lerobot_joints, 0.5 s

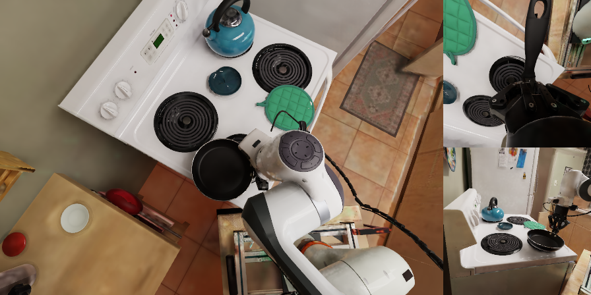R joints 18 -37 13 -161 9 129 -63, 297 176 92, 3 2 -100, -100 8 -3, 19. Camera 225 300 749, 22 -2 -97, -6 -100 1
{"j1.pos": 18.1, "j2.pos": -36.8, "j3.pos": 13.4, "j4.pos": -160.9, "j5.pos": 9.5, "j6.pos": 128.5, "j7.pos": -63.1, "grip.pos": 22}

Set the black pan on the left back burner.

{"j1.pos": 15.1, "j2.pos": -33.5, "j3.pos": 22.4, "j4.pos": -156.1, "j5.pos": 13.1, "j6.pos": 127.0, "j7.pos": -35.3, "grip.pos": 0}
